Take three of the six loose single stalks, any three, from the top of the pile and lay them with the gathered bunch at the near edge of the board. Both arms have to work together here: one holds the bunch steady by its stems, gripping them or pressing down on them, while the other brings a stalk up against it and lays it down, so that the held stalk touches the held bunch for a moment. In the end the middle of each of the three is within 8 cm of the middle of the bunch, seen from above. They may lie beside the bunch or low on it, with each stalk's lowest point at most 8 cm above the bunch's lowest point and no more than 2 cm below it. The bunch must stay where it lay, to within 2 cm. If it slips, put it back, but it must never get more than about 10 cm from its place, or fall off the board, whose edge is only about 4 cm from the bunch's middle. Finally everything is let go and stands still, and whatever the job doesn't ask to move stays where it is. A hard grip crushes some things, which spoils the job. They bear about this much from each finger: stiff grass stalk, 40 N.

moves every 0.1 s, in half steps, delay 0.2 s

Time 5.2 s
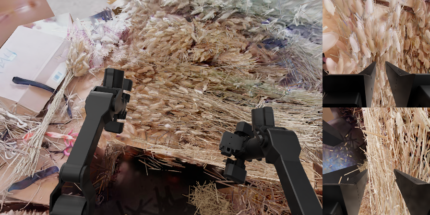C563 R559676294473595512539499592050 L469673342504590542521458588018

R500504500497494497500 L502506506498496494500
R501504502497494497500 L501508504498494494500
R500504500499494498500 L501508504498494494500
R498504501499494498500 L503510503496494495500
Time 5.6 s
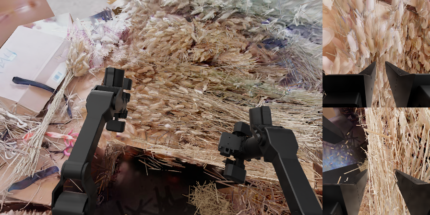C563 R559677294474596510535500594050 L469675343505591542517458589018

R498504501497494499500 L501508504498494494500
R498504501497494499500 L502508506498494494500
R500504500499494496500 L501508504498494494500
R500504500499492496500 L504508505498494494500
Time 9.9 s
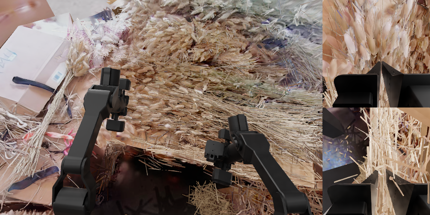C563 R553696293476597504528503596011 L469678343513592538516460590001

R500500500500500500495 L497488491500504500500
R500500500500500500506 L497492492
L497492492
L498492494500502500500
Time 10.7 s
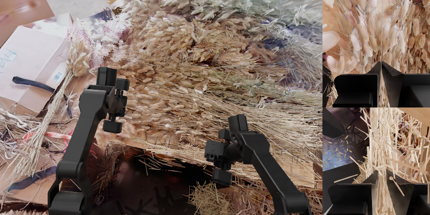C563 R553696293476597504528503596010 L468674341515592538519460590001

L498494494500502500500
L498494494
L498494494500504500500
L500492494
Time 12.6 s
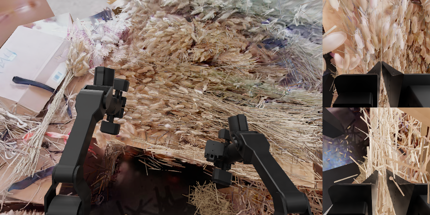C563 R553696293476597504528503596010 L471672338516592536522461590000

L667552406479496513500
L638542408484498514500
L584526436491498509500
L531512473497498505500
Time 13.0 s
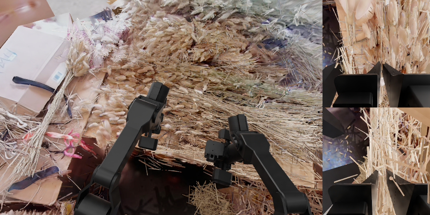C563 R553695293476597504528503596010 L502681322509597523522476594000

L505504496
hold
hold
hold
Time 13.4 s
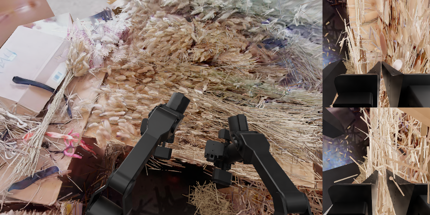C563 R553695293476597504528503596010 L510684316505598520522479595000

hold
L508506497
L517514494
L521516493
L515518495
L506520498
L504524499
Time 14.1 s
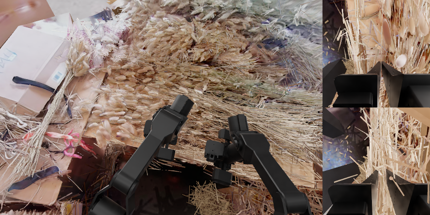C563 R553695293476597504528503596010 L513686315505598521522479595000

L508524497
L513522496
L515520493
L517518494
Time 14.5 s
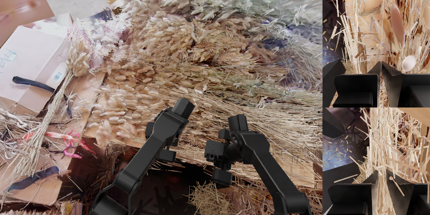C563 R553695293476597504528503596010 L514690315505598521522478595000

L519516494
L519516494
L519514494
L519514494
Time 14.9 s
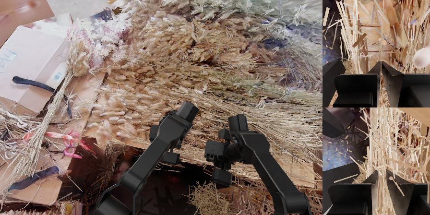C563 R553695293476597504528503596010 L518694314505598521522479595000

L522512495
L523510492499500498500
L523508492
L521508493497500492500
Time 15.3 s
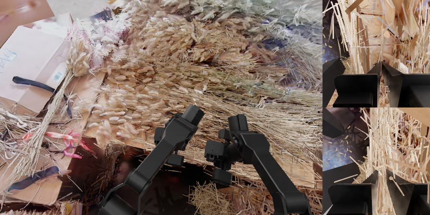C563 R553695293476597504528503596010 L521696312505598520522479595000

L522510495496500489500
L519508494496500487500
L517504494497502486500
L509504495497500492514
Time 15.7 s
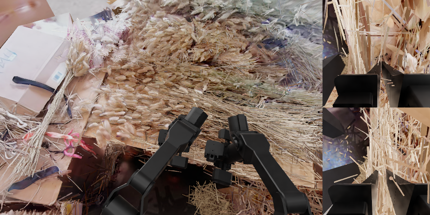C563 R553695293476597504528503596010 L526698311512598519521479596000

L504502499499500498510
L500500500500500500505
L500500500500500500495
hold
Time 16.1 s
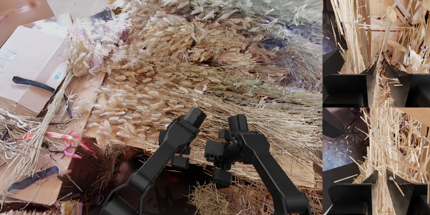C563 R553695293476597504528503596010 L527698311515597518520479596010

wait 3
L500498500
L501496497
L500478500501500504500
L500462500503500508500
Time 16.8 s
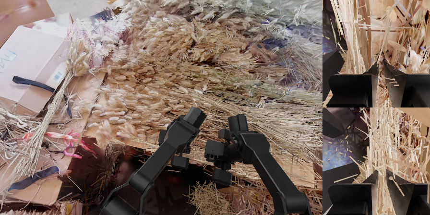C563 R553695293476597504528503596010 L527698311515597518520479596008

L489444504502500512512
L480436504503500514512
L469434508502500512506
L461436511504500511500
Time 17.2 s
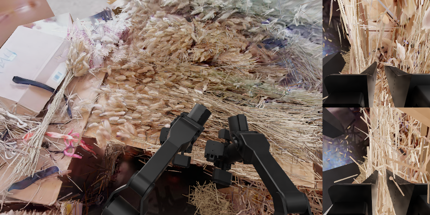C563 R553695293476597504528503596010 L526690311509598519521479595018

L475462508502500506500
L491488503
hold
hold
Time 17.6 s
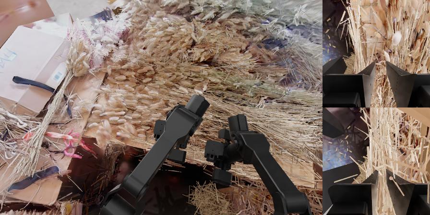C563 R553695293476597504528503596010 L520680313503598521522479595019

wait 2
L472500530503498497500
L406500592516496491500
L344498639528494489500
L353496615525494494500
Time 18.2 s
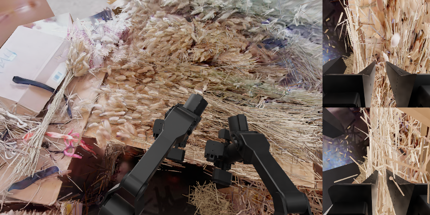C563 R553695293476597504528503596010 L517680316505597522522477595019

L427496552512498498500
L491496509
L506498498
hold
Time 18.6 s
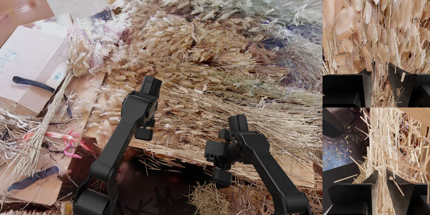C563 R553695293476597504528503596010 L495680334508594534518465592019

hold
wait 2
L501508502
L501516504
L502520506
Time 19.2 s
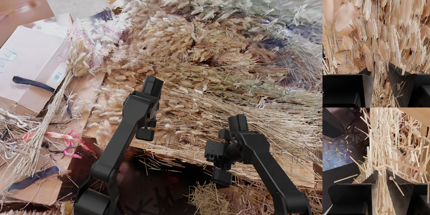C563 R553695293476597504528503596010 L495680335509593535518464592019

L503522508
L503522508
L503520508
L502516506500500500495
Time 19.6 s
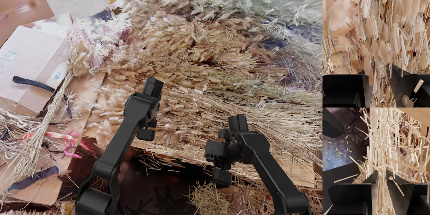C563 R553695293476597504528503596010 L496683336509593535518464592019

L501512504500500500495
L501508502500500500492
L501506502
L500504500500500500495
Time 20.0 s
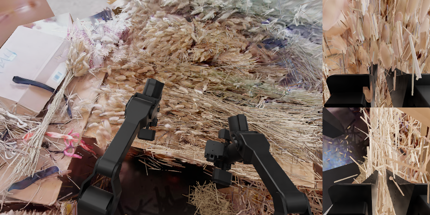C563 R553695293476597504528503596010 L496686337509593535518464592012

L500502500500500500495
L500502500500500500495
hold
L499494496
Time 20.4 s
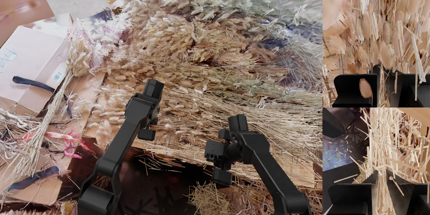C563 R553695293476597504528503596010 L496687337509593535518464592001

L498486494
L493472479500504500500
L491458467500508500500
L489444455500508500500
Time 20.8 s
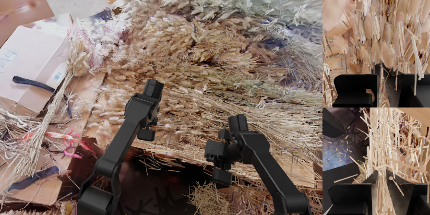C563 R553695293476597504528503596010 L495685335509593534518465592001

L488434451500506500500
L494458468
L499486490
hold
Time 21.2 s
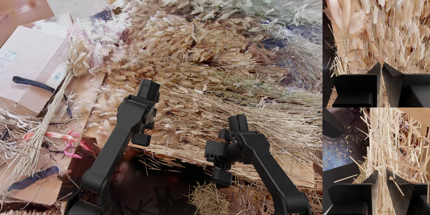C563 R553695293476597504528503596010 L493674328510593534522464591001

hold
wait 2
L535520480492500501500
L597560438475498506500
L613570422470498510500
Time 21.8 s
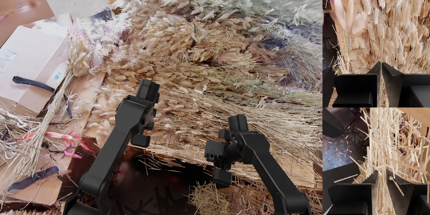C563 R553695293476597504528503596010 L495674327510594533523466591001

L564540451484498508500
L512508492
L495498504
hold
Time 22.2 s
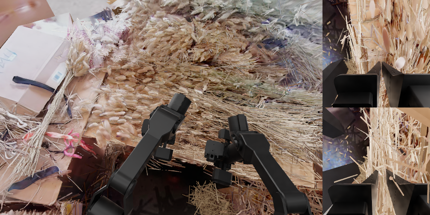C563 R553695293476597504528503596010 L509684316505598520522479595001

hold
hold
hold
hold
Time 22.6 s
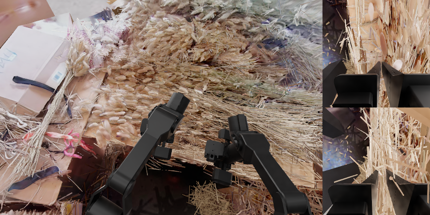C563 R553695293476597504528503596010 L509684316505598520522479595001

L506508498
L511518496
L509524497
L506526498
L506524498
L508524497
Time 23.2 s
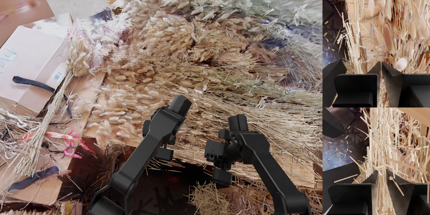C563 R553695293476597504528503596010 L511687315506598521523479595001

L511522496
L515522495
L517518494
L516516492
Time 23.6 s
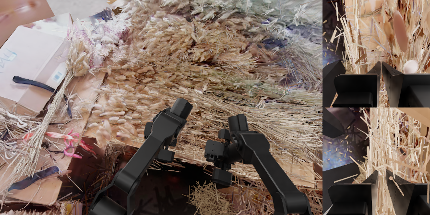C563 R553695293476597504528503596010 L513691315505598521523479595001

L518516492
L519516494
L521516493
L521514493
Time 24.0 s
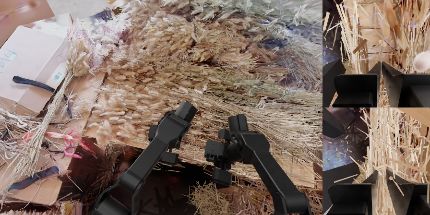C563 R553695293476597504528503596010 L516694314505598521523479595001

L522510495499500498500
L522510495499500496500
L521508493497500492500
L521510493496500489500
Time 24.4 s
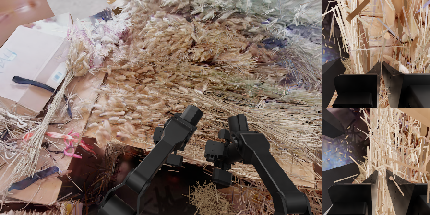C563 R553695293476597504528503596010 L520696313506598521523479595001

L517508494496500489500
L515508495496500489500
L509504497497500492509
L504502499499498496509
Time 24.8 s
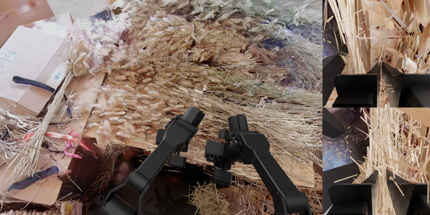C563 R553695293476597504528503596010 L524698311513597518521479595001

L500500500500498500508
hold
hold
hold
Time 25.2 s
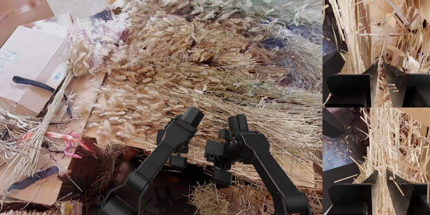C563 R553695293476597504528503596010 L525698311515597518520479596009

L500498500
L500496500
L500480500501500502500
L499464498503502508500
L491446503502500512521
L479436507503500514521
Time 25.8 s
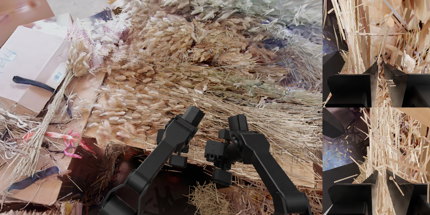C563 R553695293476597504528503596010 L525696311514597518520479596009

L469432508502500512511
L461436509502500512500
L477464506502500506500
L492488503
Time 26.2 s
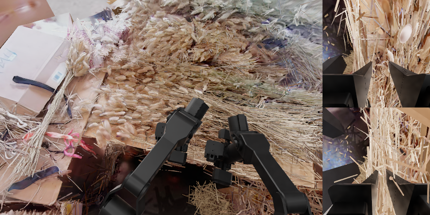C563 R553695293476597504528503596010 L520681313505598520522480595029

hold
hold
hold
hold
